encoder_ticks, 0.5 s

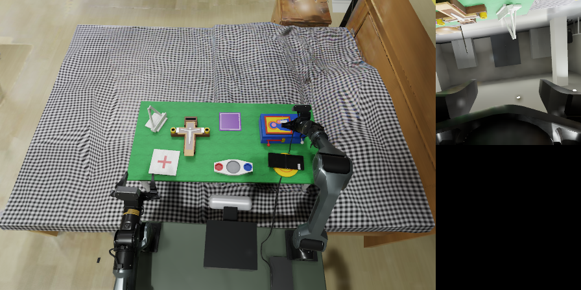R joints -5 122 -77 21 13 -25, 534 -325 352, 64 2 -77, -2 100 0, 0. L joints 3 0 2 1 13 8, 183 306 477, 99 5 -15, -3 99 14, 86. Camera -138 21 1347, 47 1 -88, 5 -100 2
1991,3439,1168,2289,2196,1762,0,2087,2050,2071,2055,2196,2141,86

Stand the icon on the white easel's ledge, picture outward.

2046,3430,1176,2137,2187,1952,0,2087,2050,2071,2055,2196,2141,86
